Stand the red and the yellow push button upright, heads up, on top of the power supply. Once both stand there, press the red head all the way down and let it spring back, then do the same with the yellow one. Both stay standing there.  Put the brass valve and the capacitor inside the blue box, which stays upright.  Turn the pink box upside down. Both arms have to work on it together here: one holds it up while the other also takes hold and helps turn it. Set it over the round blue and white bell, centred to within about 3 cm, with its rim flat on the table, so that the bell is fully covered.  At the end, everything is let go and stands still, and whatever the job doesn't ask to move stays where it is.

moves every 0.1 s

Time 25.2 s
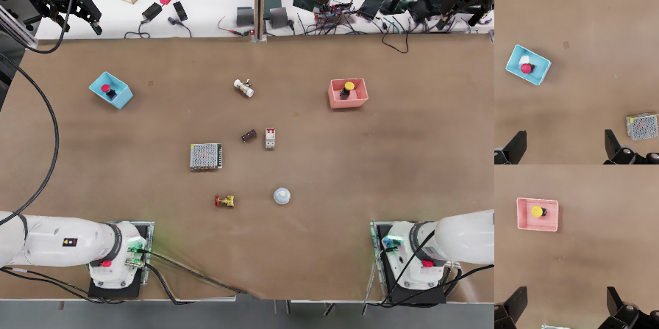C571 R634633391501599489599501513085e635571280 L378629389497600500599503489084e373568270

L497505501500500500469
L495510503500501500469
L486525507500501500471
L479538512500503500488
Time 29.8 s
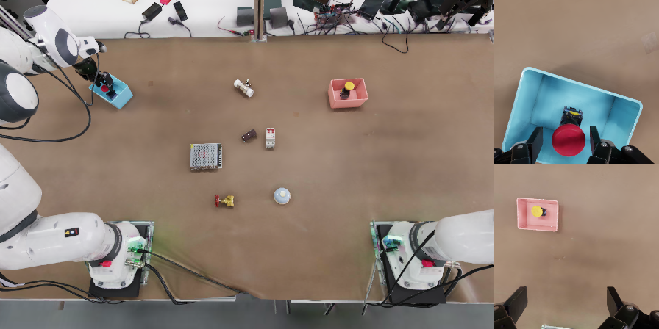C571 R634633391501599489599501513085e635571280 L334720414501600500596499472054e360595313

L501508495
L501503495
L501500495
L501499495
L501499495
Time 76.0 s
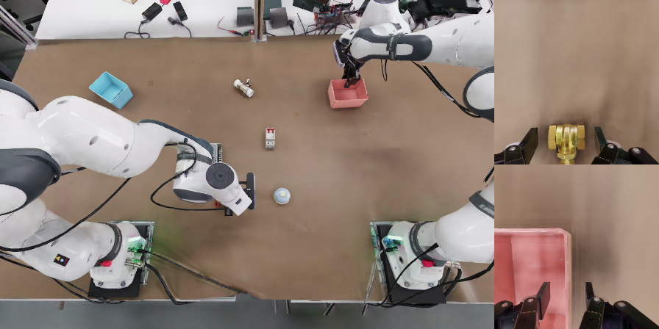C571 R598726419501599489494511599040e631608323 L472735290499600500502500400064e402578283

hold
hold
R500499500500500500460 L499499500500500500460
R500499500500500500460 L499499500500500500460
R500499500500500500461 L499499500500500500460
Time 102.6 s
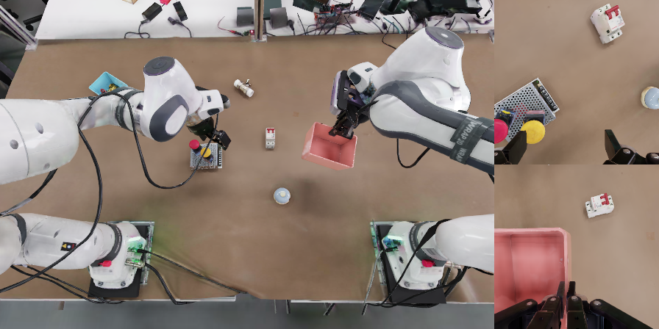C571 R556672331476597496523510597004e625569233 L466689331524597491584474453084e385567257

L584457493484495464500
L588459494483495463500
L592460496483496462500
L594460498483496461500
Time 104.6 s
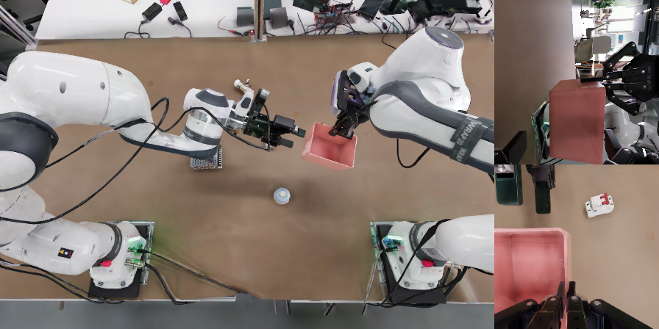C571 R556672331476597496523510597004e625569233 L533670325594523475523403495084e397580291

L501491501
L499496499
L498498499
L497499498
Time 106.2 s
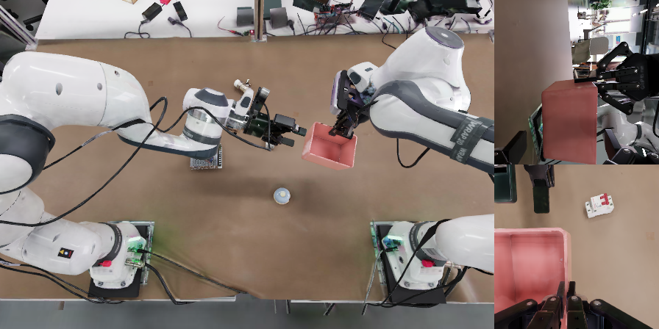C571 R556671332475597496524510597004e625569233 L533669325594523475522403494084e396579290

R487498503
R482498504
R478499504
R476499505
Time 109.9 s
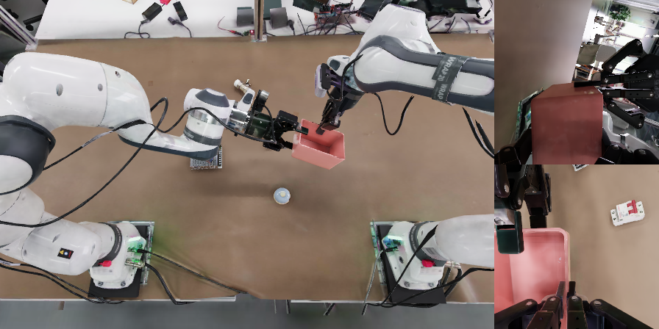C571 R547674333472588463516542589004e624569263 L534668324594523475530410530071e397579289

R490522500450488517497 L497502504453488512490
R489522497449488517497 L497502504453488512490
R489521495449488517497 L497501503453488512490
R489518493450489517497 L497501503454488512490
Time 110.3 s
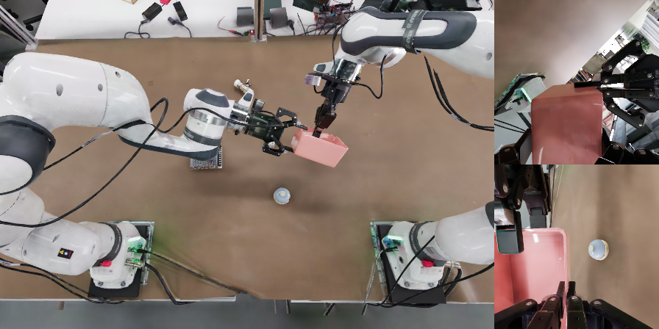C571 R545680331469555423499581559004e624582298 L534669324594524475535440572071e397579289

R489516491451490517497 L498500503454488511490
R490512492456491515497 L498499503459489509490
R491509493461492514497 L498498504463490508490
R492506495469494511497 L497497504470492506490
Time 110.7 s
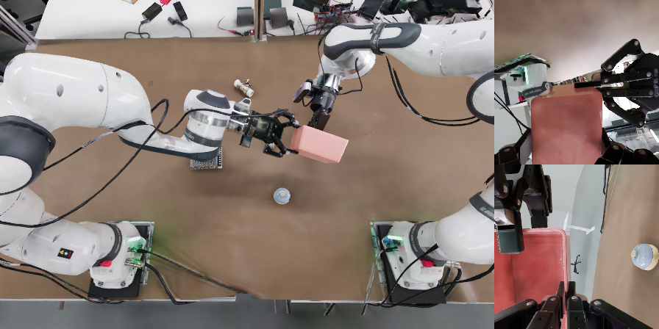C571 R543684327472513405483597518004e624605321 L534670324593525475531479593071e397579289

R493503495474495509497 L497495503475493504490
R495500497481496507497 L498494502482495501490
R497498499486497505497 L498493502487497500490
R498497501492499503497 L499492502492498498490
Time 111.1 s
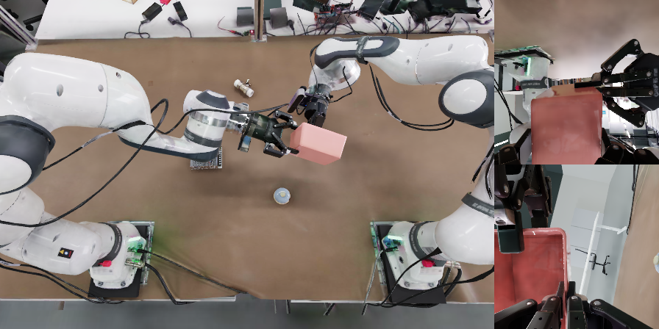C571 R541686325476494403478598499004e622618328 L533671325593526475526498597071e397579290

R499496502495500503497 L499492501496499498490
R499496501497500502497 L500492501497500497490
R500496501497501502497 L500492500498500497490
R500496501497501502497 L500492500498500497490
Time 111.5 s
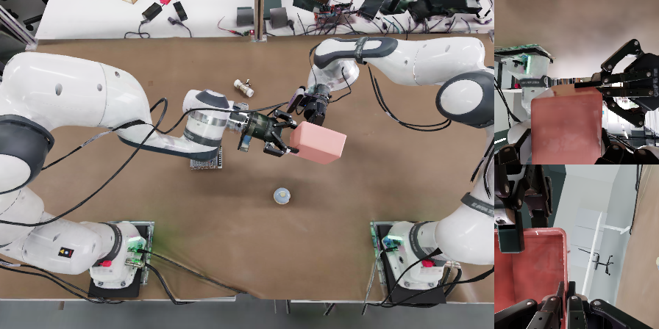C571 R541685325477492403477597497004e622620328 L533670325594525476525499597071e396579290

R500498500497501502497 L500493499498500497490
R500499500 L500495499
R500501500 L500497499
R500502501 L501498499
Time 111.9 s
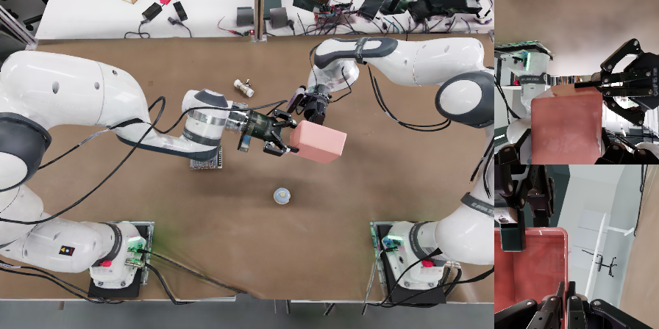C571 R541684325476489403476597495004e622620328 L533669325594524476525501597071e395579290

R500503501 L501498499
R500502501 L501498499
R500502501 L501497498
R500502501 L501497498
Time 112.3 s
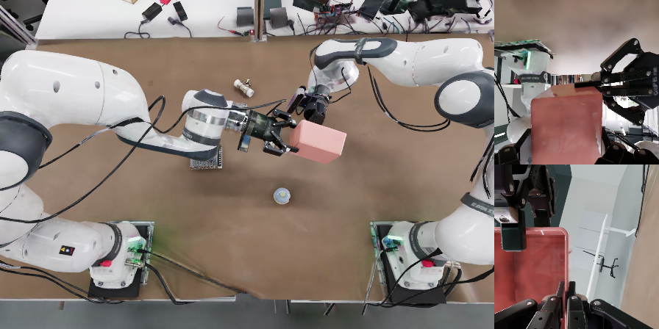C571 R541684325476488404476597494004e622621329 L533669326594523476525501597071e395579291

R500503500 L501498498
R500503500 L501498498
R500503501 L501498498
R500503501 L501499498
R500504501 L501499499
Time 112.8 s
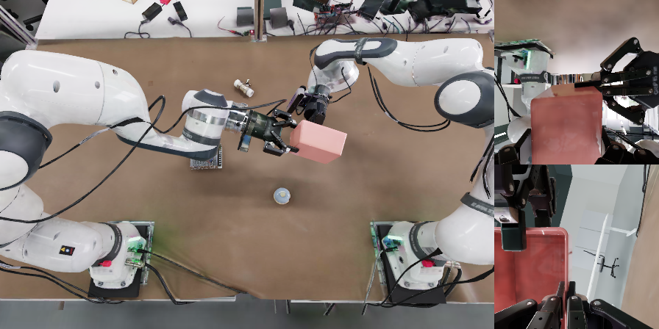C571 R541684325476488404476597494004e622621329 L533669325594523476525501597071e395579291

R500504501
R500504501502500500533
R500504501502500500533
R500504501502500500533
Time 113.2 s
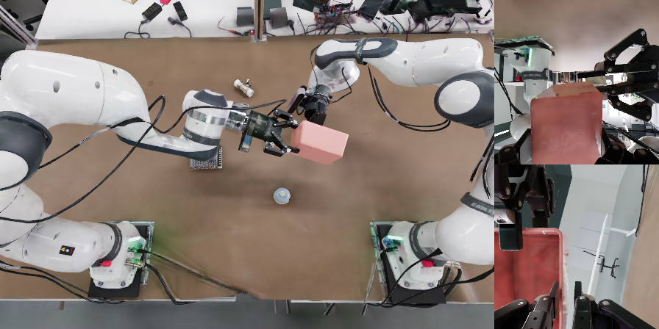C571 R542685326476488404476597494024e622621329 L534667324594520474527500596071e395579291

R498502499502500501520 L499503503
R496499497502499501507 L498506505501498503490
R495498496 L498507505501498503490
R496498496 L498507505501498503490
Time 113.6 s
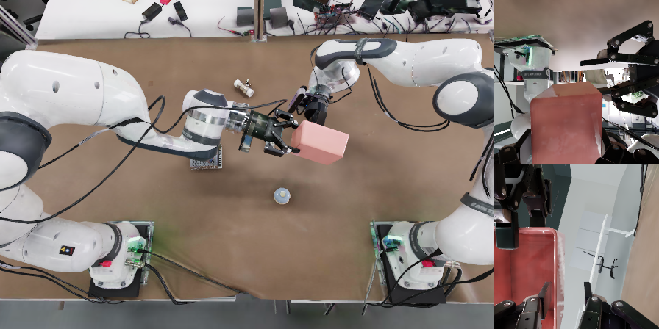C571 R542685326476488404476597494037e622621329 L534667324594521474526500596071e395579291

R497498497 L498506504500499503490
R499499498 L499504502
L500502501
R502500500
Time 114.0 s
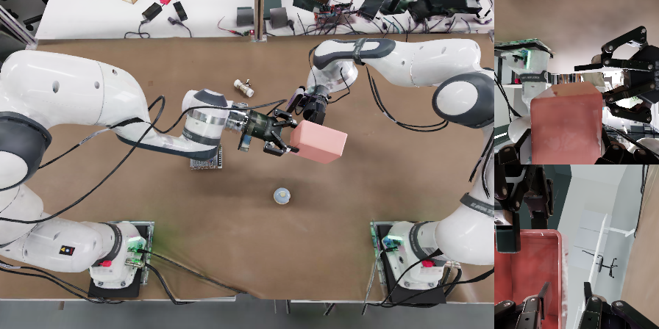C571 R541685326476489404475597495037e621621329 L533669325594522475525500597071e395579291

R503500500
R504500505
R505500510
R508501526
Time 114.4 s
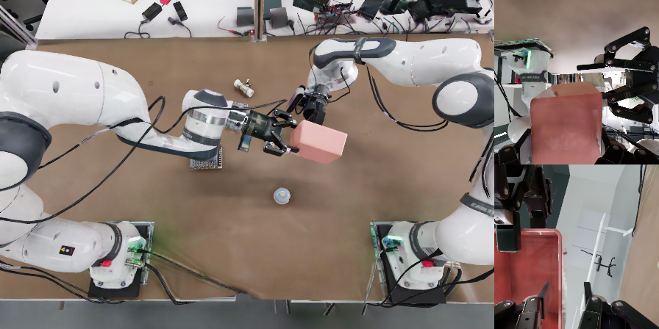C571 R541685327476491403475597497037e622622329 L533669325594522475525500597071e395579291

R512503539
R521503556502500498500
R527505567505499497500
R533503565512499495500 L498503498498500501490
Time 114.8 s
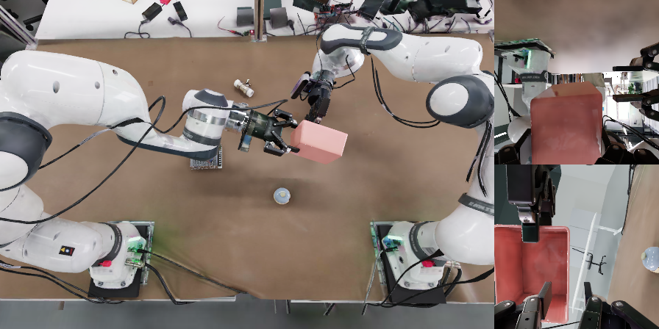C571 R546685341476498403477597504037e622626330 L533668325594523475525501597071e395579290

R535500558517499494500 L497505496495499501490
R531497544518499494500 L494512491488496503490
R526494533517499494500 L491518485481494504490
R519494519512498495500 L487526479473491506490
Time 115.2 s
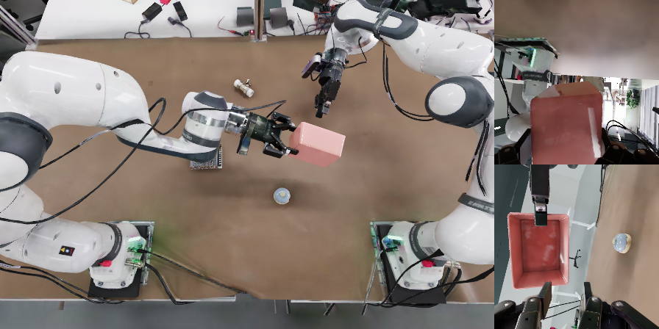C571 R555685356475518405482596523037e624628331 L532671323594523475522514596071e395579290

R515495511509498496500 L484529475467489507490
R510498504505498498500 L483531471463488508490
R506501500 L482531470461487508490
R504503499 L482530471461486507490
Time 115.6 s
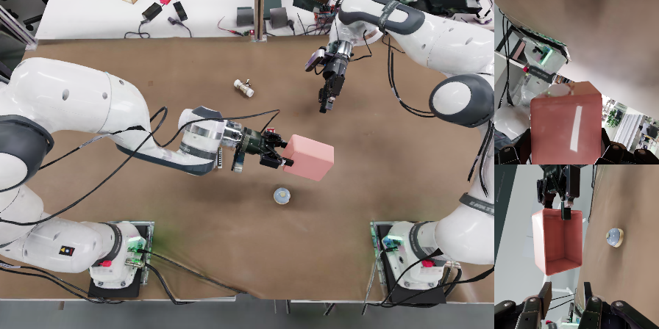C571 R557684358476524406483594528037e624625330 L528681316594525477509550586071e395579290

R503504498 L482530472461486507490
R502503498 L482530472461486507490
R502503498 L482529473460485507490
R501503498 L483530474460485507490
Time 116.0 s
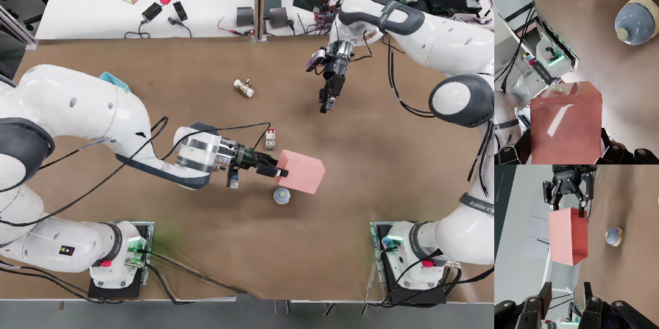C571 R558684358476524406484594529037e624625330 L522690307594526479492579561071e396580291

R501502498 L483530474460485507490
R500500498 L485529476462486506490
R500499498 L486527478465486505490
R501498499 L489522482470488504490
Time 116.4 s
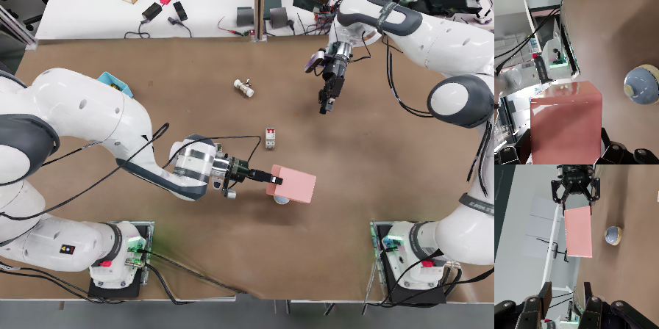C571 R558685358477525406484594529037e623625330 L517699300594528480478594527071e396581293

R501498499 L491517485475490503490
R502498499 L495511489481492501490
R501498499 L497507493487493500490
R501498499 L499503495492494499490
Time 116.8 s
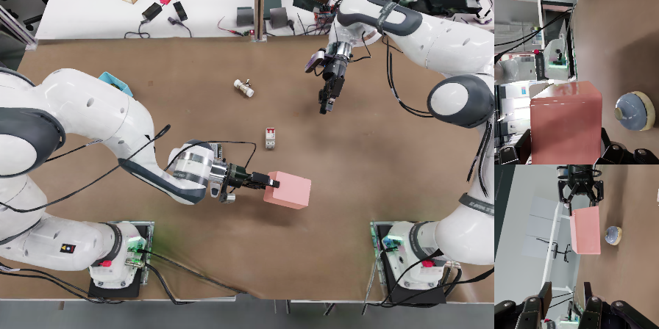C571 R558685358477525406484594529037e623625330 L515704297594528481473596509071e396583296

R501498499 L500500496495495499490
R501498499 L500498497496496498490
R501498499 L500498497497497498490
L499498498497497498490
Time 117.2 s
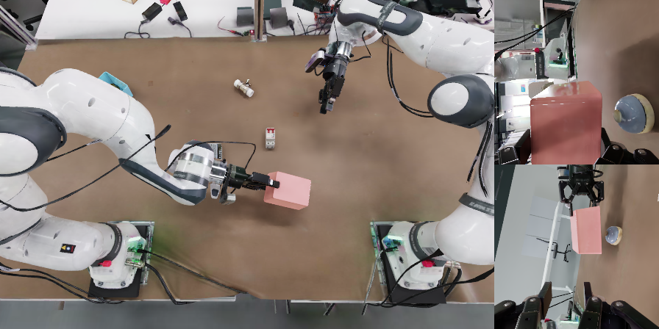C571 R558685358477525406484594529037e623625330 L516704296594528481473596506071e396584297

L500498498498497498490
L500498498498497498490
hold
hold
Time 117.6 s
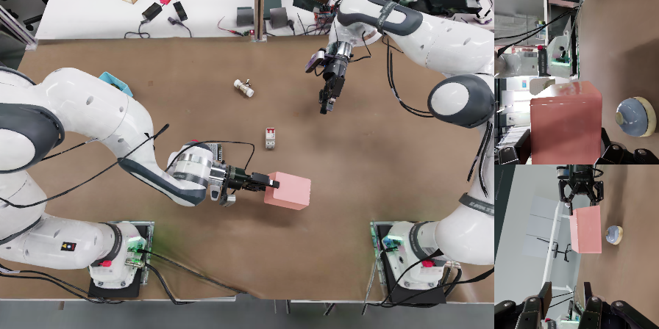C571 R558685358478525406484594529037e623625330 L515703296595526483474596503071e395584298

hold
hold
hold
hold
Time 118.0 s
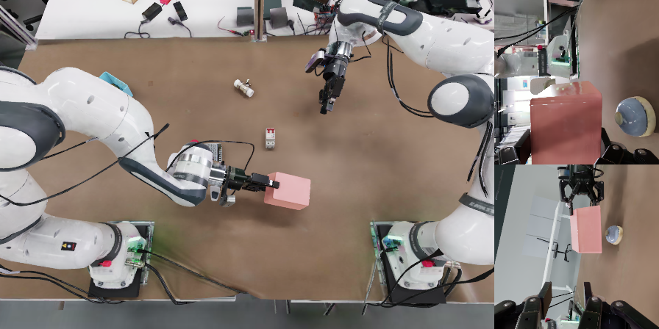C571 R558684358478525406484594529037e623625330 L515704296595526483474597504071e394585299

hold
hold
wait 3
L500505501
L501509501
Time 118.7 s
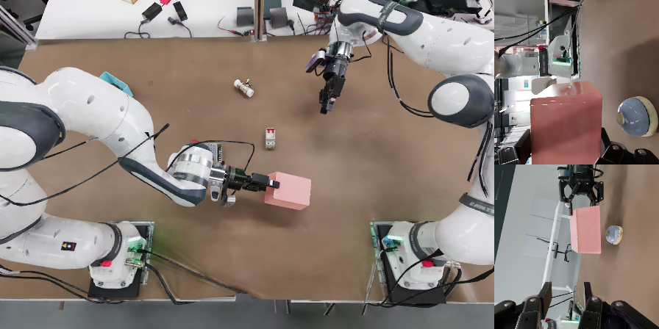C571 R558684358477525406484594529037e623625330 L516703296595525483475597504071e394585299

L503516502
L504522503499501500490
L506525503
L507527502
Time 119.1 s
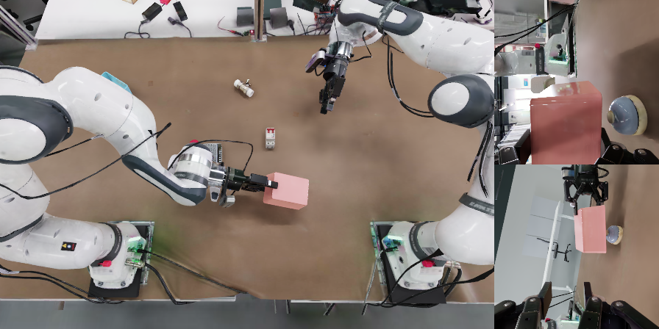C571 R558684358477525406484594529037e623625330 L515708297595525484475597503071e395588303

L508527500
L508526498
L507525498501503500490
L507525498501503500490
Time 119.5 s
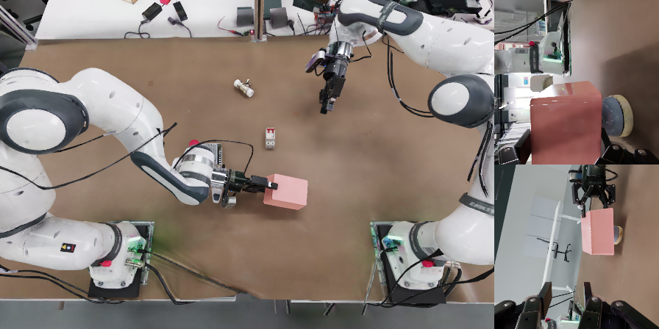C571 R558684358477525406484594529037e623625330 L515714297596525485475597503071e397594308

L506522498501503500490
L506520497500504500490
L505515497500504500490
L505510497500504500490
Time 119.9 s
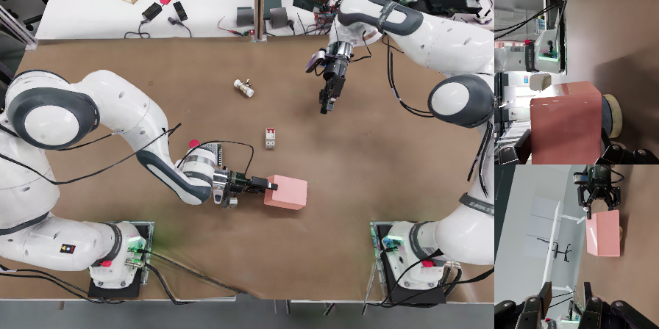C571 R558684358477525406484594528037e623625330 L516718298596525486475597502071e398597311

L504507496501504500490
L503505495501505501490
L503505495501505501490
L503505495501505501490
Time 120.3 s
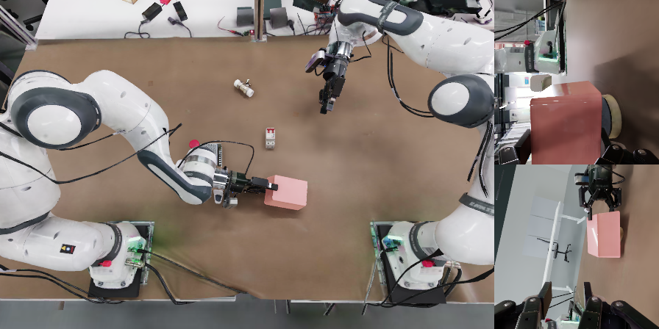C571 R558684358477524406484594528037e623625330 L516719297596524485476597503071e398598311

L503505496500504501490
L502504497
L501503499
hold
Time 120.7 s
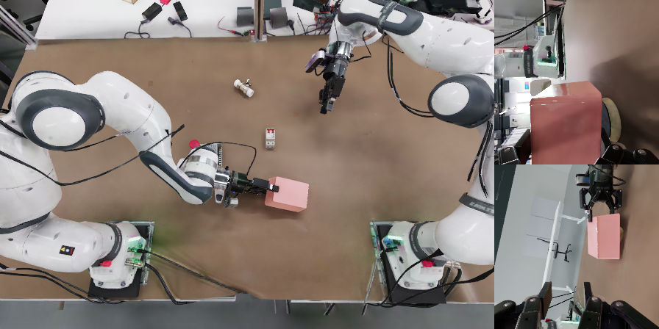C571 R558684358477524406484594528037e623625330 L517720296595525482476597504071e400599311

hold
hold
hold
hold
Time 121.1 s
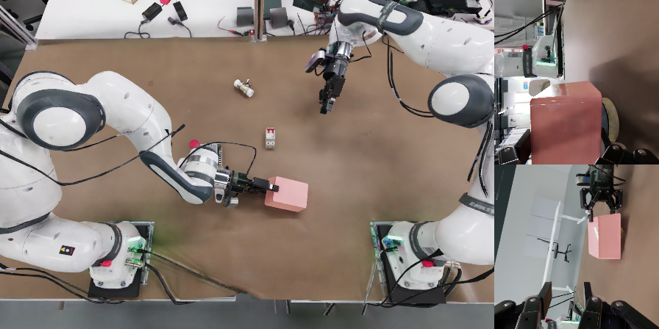C571 R558684358477524406484594528037e623625330 L517720297595525482475597504071e400599311

hold
hold
hold
L500499500500499500514
L500499500500499500514
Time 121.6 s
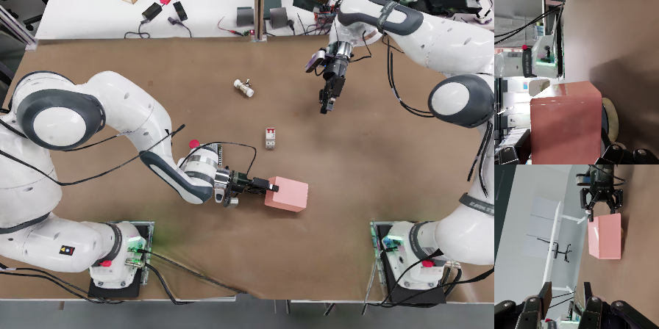C571 R558684358477524406484594528037e623625330 L517720297595525482475597504073e400599311

L500499500500499500514
L500499500500499500508
hold
hold
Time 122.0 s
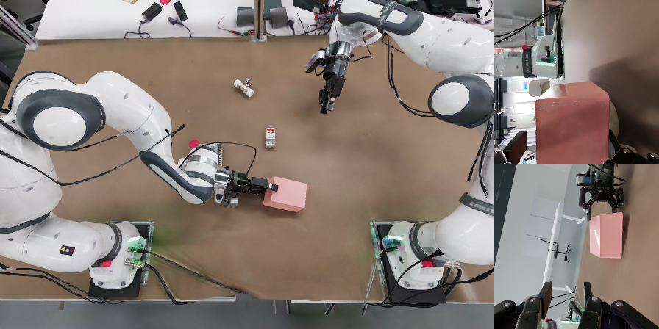C571 R558684358477524406483594528037e623625330 L517720296595525482475597504084e400599311

hold
hold
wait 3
L499502501501500503500
L499504500502500505500
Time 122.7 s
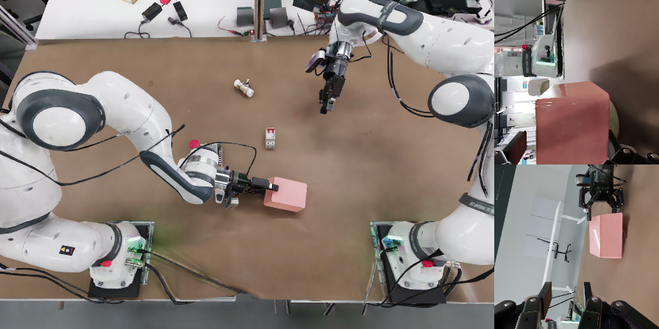C571 R558684358477524406483594528037e623625330 L517720296595526482474596503084e400599311

L500507500503500510500
L501508501503500513500
L502508501504501514500
L502506501505501515500
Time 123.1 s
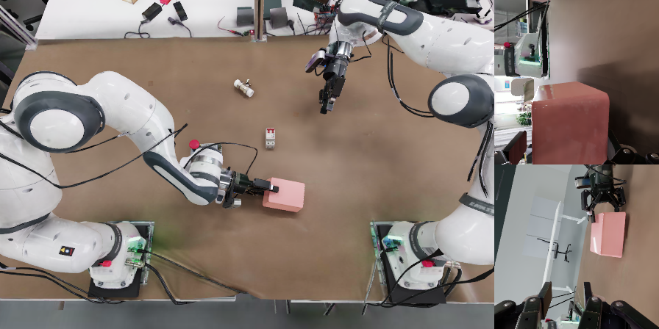C571 R558684358477524406483594528037e623625330 L516725296591538483462593504084e401598309

L500503502504501514500
L498501502504501513500
L494498504503501510500
L490497505502500507500
